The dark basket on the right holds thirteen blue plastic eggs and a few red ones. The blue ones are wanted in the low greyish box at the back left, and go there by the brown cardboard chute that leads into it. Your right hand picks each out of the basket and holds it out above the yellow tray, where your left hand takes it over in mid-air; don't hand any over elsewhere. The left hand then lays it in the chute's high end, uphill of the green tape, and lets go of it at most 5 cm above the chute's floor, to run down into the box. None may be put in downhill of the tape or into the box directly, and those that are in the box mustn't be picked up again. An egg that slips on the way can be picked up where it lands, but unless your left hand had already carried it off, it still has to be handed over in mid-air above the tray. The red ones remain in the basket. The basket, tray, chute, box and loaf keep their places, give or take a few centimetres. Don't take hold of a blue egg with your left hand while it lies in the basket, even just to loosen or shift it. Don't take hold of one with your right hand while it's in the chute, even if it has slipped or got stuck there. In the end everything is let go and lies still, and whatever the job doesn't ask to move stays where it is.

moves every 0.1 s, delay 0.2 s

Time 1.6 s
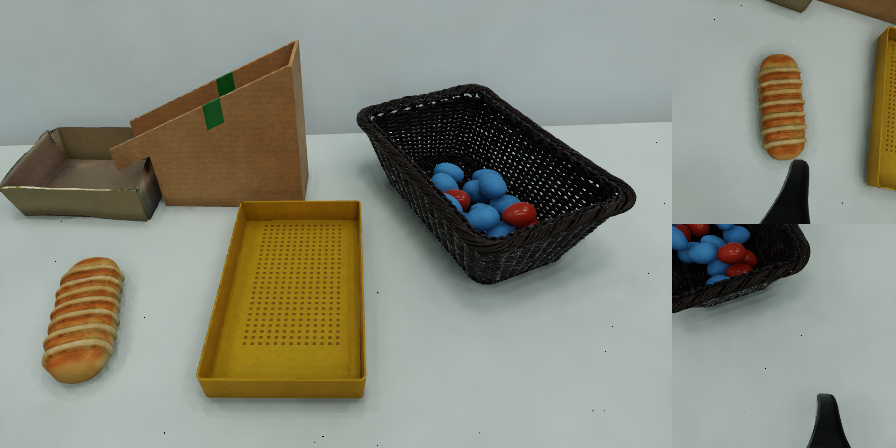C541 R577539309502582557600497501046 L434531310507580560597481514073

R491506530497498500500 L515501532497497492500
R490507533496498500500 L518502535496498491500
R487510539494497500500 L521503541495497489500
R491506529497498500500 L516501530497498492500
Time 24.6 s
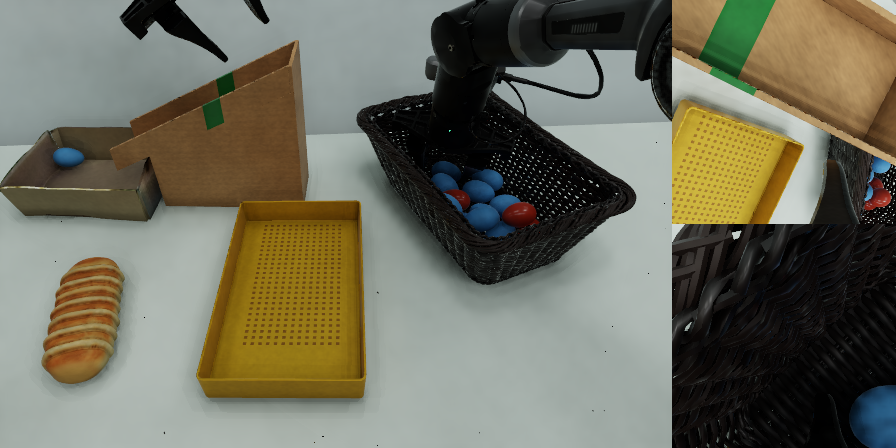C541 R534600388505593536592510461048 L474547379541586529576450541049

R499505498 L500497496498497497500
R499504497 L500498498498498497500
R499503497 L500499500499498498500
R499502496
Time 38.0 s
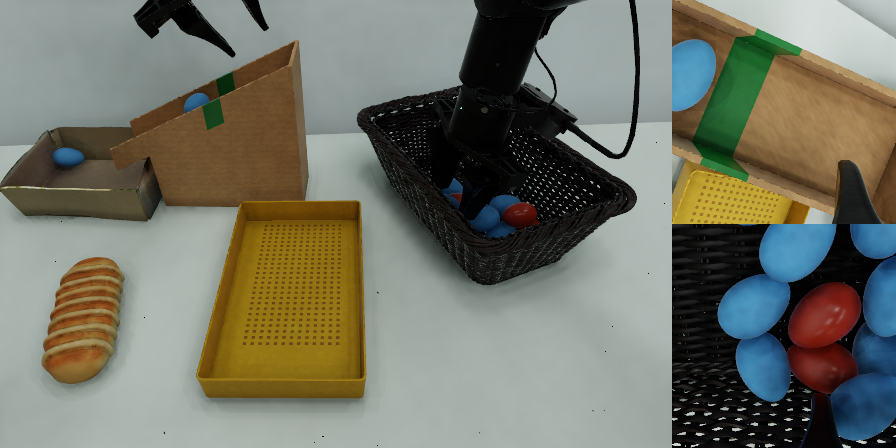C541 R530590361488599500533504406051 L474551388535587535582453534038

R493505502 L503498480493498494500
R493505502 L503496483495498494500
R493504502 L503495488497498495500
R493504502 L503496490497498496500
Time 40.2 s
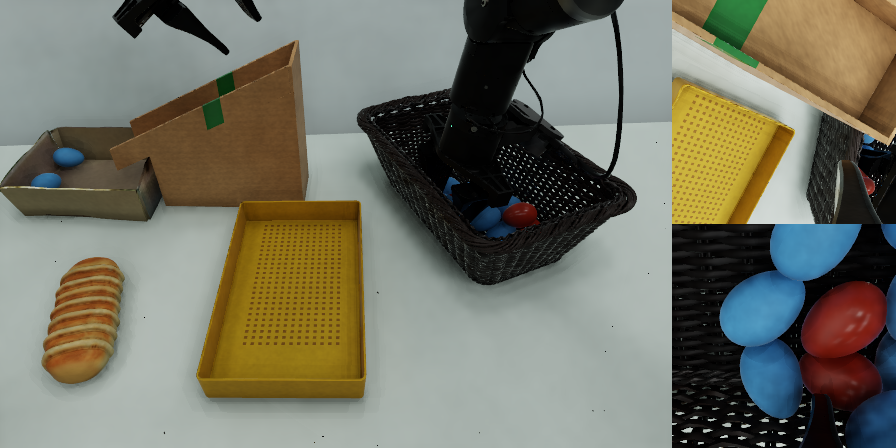C541 R528595362487599502534506406051 L474546377544585528573448545038

R501499500500500500485 L502503489494496492515
R501500499499500500485 L502502488494495491500
R502493498499500500485 L502501489494495491500
R503485498499500500485 L502500489495496491500
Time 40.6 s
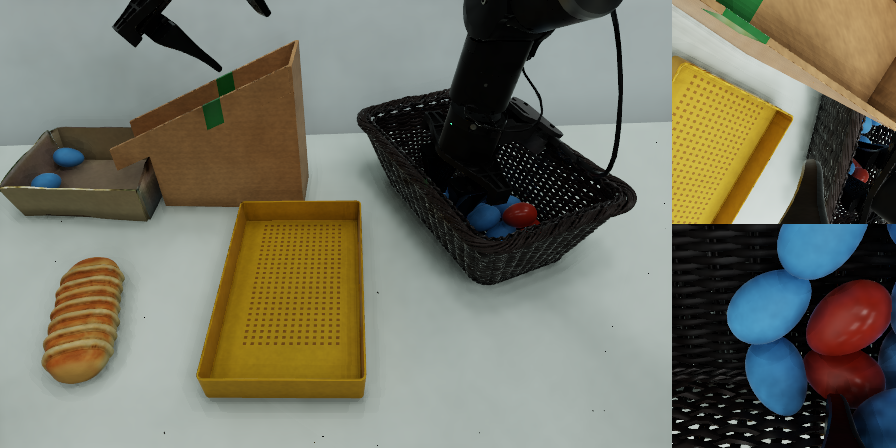C541 R528595362486599502534507406036 L475547374548584525568446550064

R503476498501499501485 L503500489495496491500
R504468498503497501492 L503501489495496491500
R501466497507491503492 L503501489495496491500
R497468497511487504492 L503501489495496491500
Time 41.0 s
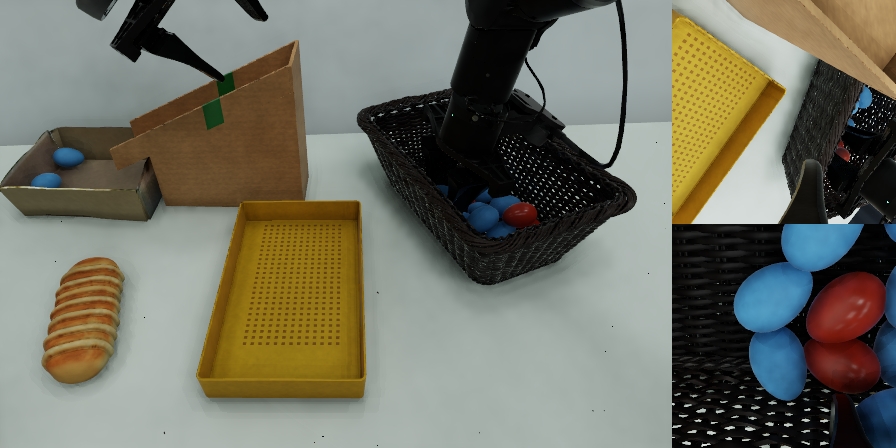C541 R528591362486599503535508407033 L475547370555580522559444558064

R491472497514484505490 L503501489495496491500
R485473498516483505490 L503501489494496491500
R480476497516482505490 L503501489494496491500
R477477496516481506490 L503501489495496491500
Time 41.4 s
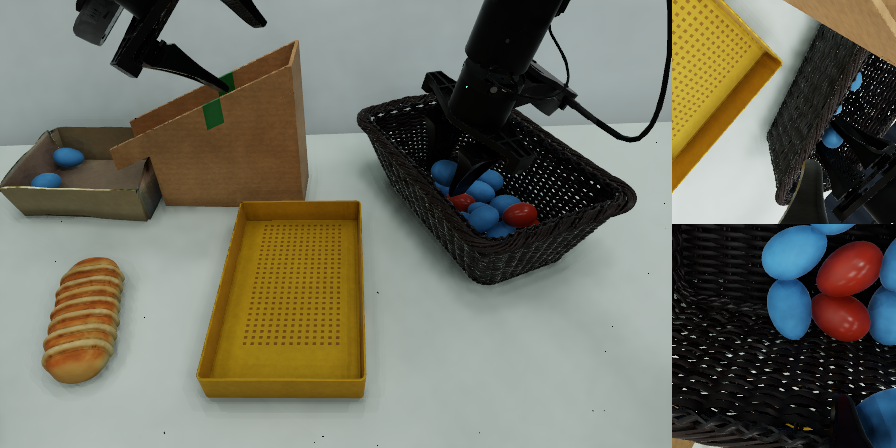C541 R527582361480597511547519414033 L476548366562576520549442565064

R475478495516481506490 L503502488495497491500
R474479495517482506490 L504502488495497491500
R474480495517482506490 L504502489495496491500
R473481495517482506490 L504501489495496491500
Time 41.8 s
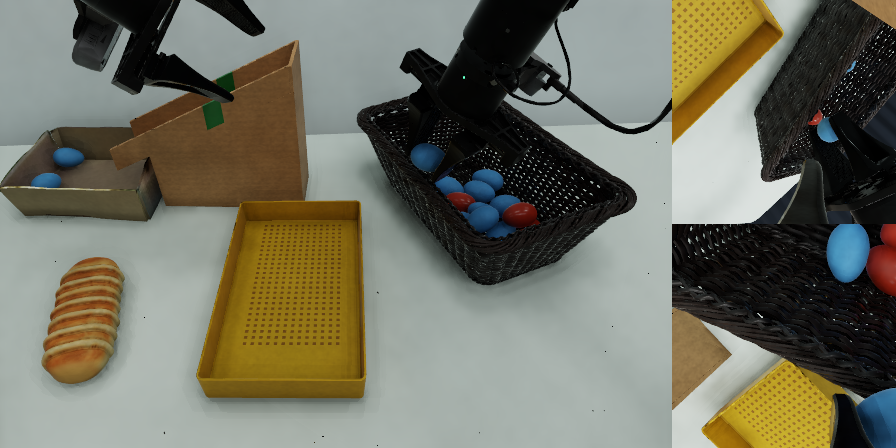C541 R520575359470593521562536430033 L477549362568571519540443572064

R473481495517482505490 L504501489495496491500
R473481495517482505490 L504501489495496491500
R473481494517482505490 L504502488494497491500
R474481494517482506490 L505502488494497491500
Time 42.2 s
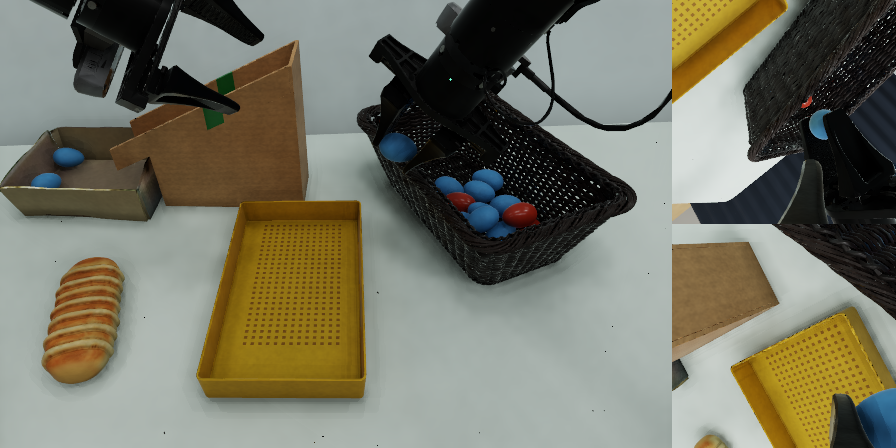C541 R512571357460587528570549448033 L478549359573566519530444577064

R474481494517483506490 L505502488494497491500
R474481494517483505490 L506501487494497491500
R474481493517483505490 L508501487494497490500
R474481492517482505490 L508501487495497490500
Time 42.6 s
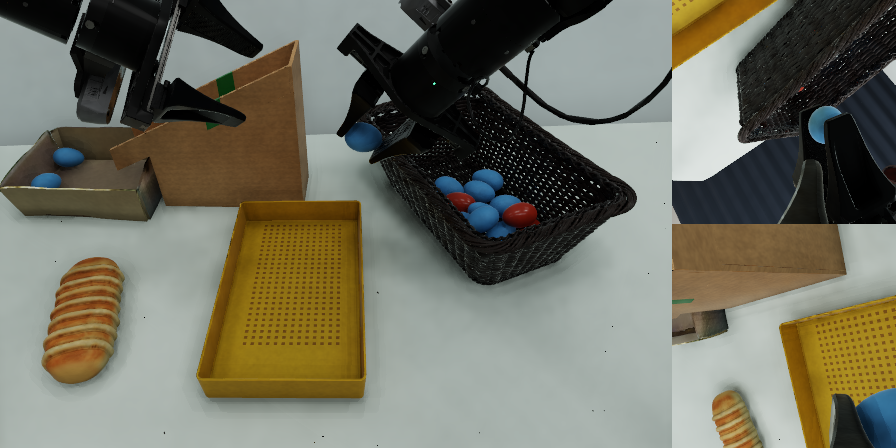C541 R502565355446577533574563476033 L479551356578559520519448583064

R474481492517482505490 L509501487495498490500
R474481491516481505490 L510501488494498490500
R475482489514482505490 L510501490495499491500
R477484489512484505490 L510502491497500493500
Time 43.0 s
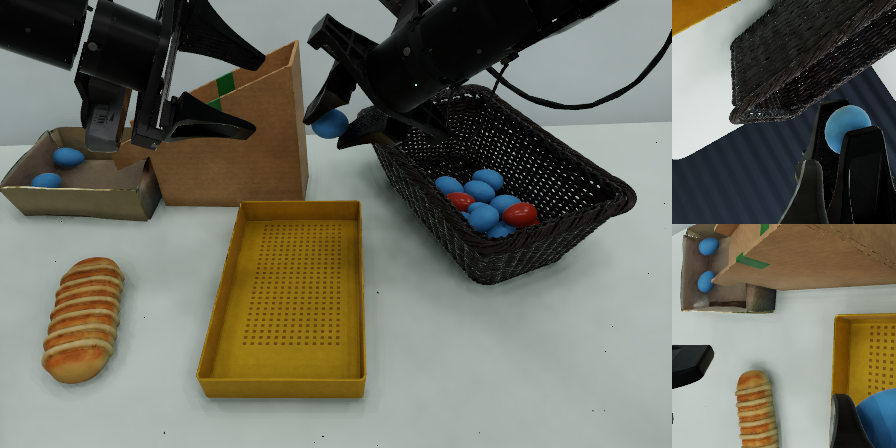C541 R495561354437568536573568499033 L480552353581554521510451587064

R480487490510486505490 L510503492498501495500
R487492493506491503490 L509503492498502496500
R489494494504493503490 L510504493498503497500
R490494495503495502490 L509504493499503498500
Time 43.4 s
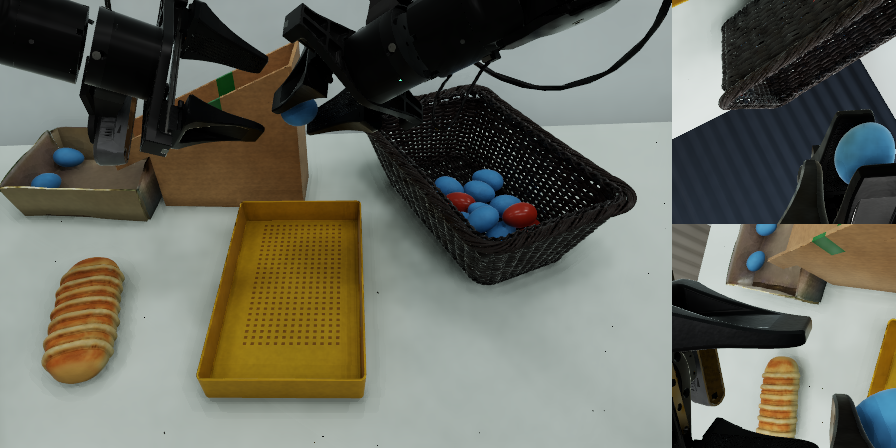C541 R487556352427559533567570523033 L482552352584549523503454589064

R489493495503495502490 L509504493499503498500
R488492495503495502490 L509504493499503498500
R488492495503495503490 L509505494499503499500
R489492495503495503490 L509506494499503499500
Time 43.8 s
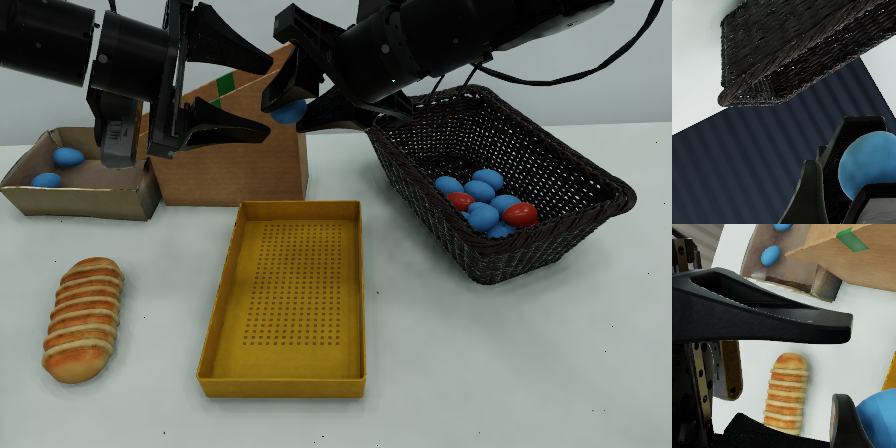C541 R485555351425558532566570529033 L483552352585548523502454589064

R491494495502495502490 L508505494
R493496496501497502490 L506505495
R495497497 L505504496
R497498497 L504504496
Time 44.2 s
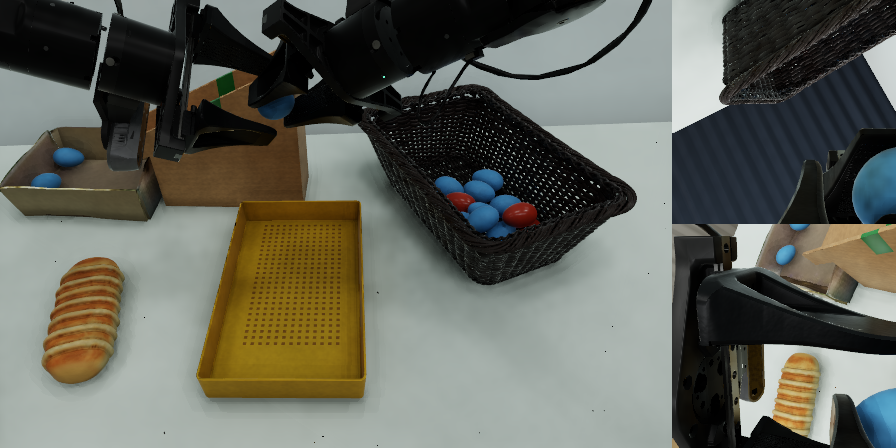C541 R483553350423556531564570533033 L485553351585548522503454589064

R497499497 L504504496
R497499497 L504503496
R498499498 L503501497
R498499498 L502500497
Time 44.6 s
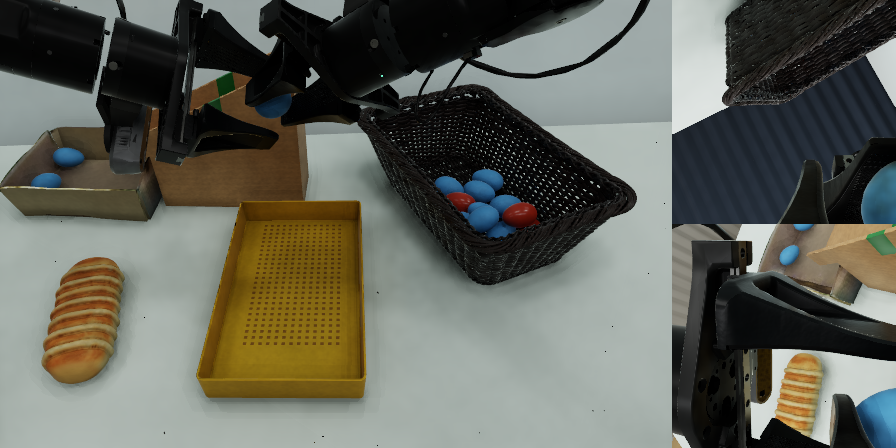C541 R482553350422555531563570534033 L485554351585548521504454589064

R499500499 L501499498
hold
hold
hold
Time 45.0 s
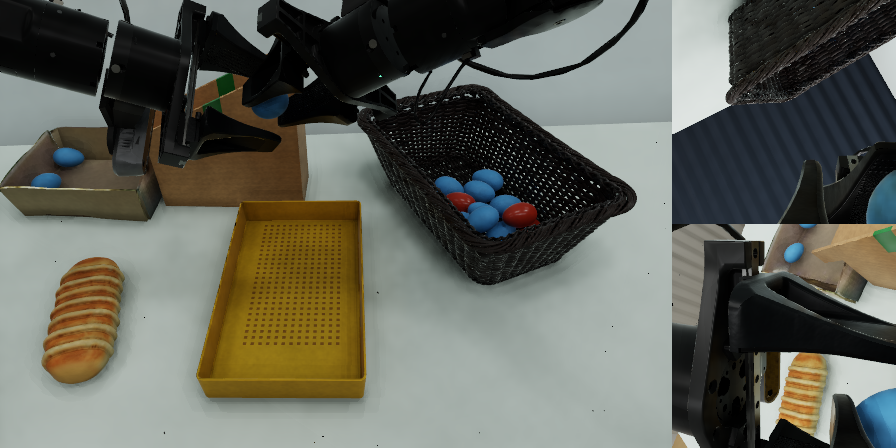C541 R482552350422554530562571534033 L486554350586548520504454589064

hold
L500500500500500500460
L500500500500500500460
L500500500500500500460
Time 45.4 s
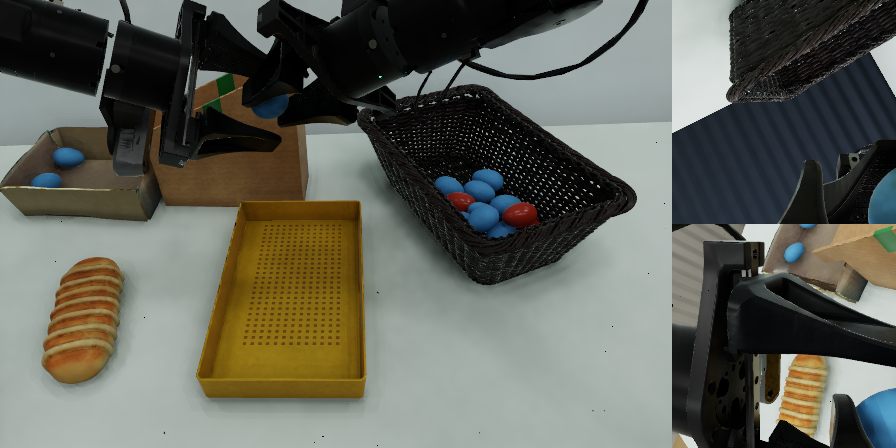C541 R482552350422554530562571534033 L486554350586547520504455589057

L500500500500500500469
L500500499500500500471
L500500499500500500471
L500500499500500500471
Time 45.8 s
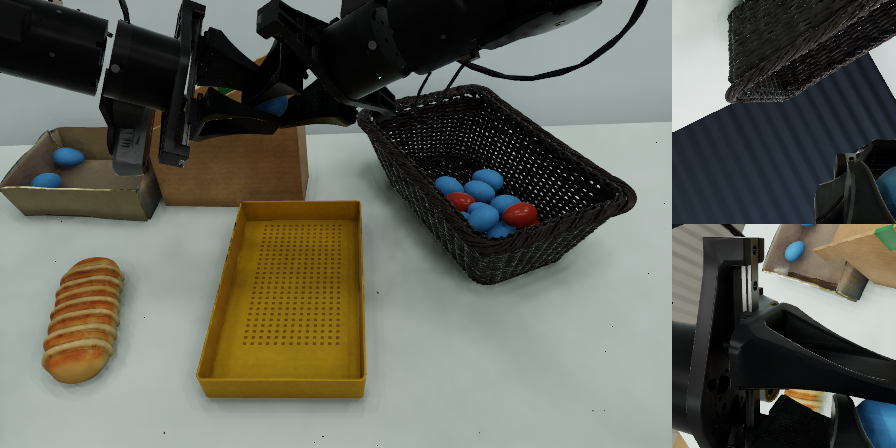C541 R481553349421554530562571534033 L486554350586547520504455589030

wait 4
R501499500500500500514
R502498500500500500512
R506496498500500500507 L498499501501501502490
R509493496 L495496503503502503490
